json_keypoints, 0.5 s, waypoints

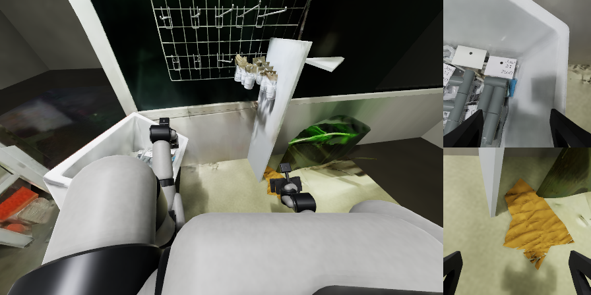R 419 -249 312, 73 -14 -66, -1 -98 20, 89. L 555 329 446, 62 20 -76, 20 -97 -9, 54. Base. Camera 63 61 918, 70 0 -71, 0 -100 0
{"right": {"points": [331.4, -232.5, 392.2, 419.9, -195.7, 301.7, 419.0, -302.9, 323.3]}, "left": {"points": [480.7, 304.5, 537.1, 562.4, 292.7, 442.5, 547.3, 364.5, 449.2]}, "base": [0.0, 0.0, 0.000]}

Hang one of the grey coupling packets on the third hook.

{"right": {"points": [331.6, -232.4, 392.4, 420.1, -195.6, 301.9, 419.2, -302.8, 323.5]}, "left": {"points": [492.9, 397.6, 488.0, 543.9, 355.6, 381.3, 542.5, 429.0, 377.1]}}
